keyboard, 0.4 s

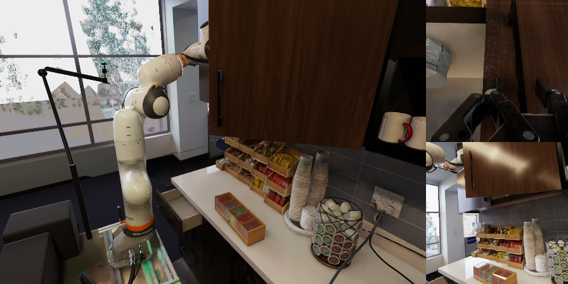R 169 109 1293, 59 70 40, -56 0 83, 49. Camera 929, 0 36 93, 100 0 0

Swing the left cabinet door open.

> x1
